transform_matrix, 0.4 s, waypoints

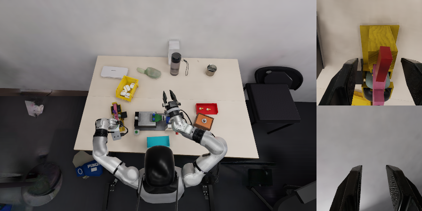R 380 -48 383, 97 23 5, -23 96 13, 29. L 314 266 72, 18 3 -98, -18 98 0, 52. Camera 2 0 1058, 41 0 -91, -4 -100 -2
right matrix: 0.015 -0.230 0.973 0.380 0.139 0.964 0.225 -0.048 -0.990 0.132 0.047 0.383; gripper: 0.029
left matrix: -0.966 -0.183 0.182 0.314 -0.181 0.983 0.029 0.266 -0.184 -0.005 -0.983 0.072; gripper: 0.052

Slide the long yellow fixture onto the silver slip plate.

right matrix: 0.016 -0.230 0.973 0.380 0.141 0.964 0.225 -0.049 -0.990 0.133 0.048 0.383; gripper: 0.030
left matrix: -0.965 -0.204 0.166 0.318 -0.201 0.979 0.034 0.268 -0.169 -0.001 -0.986 0.033; gripper: 0.053
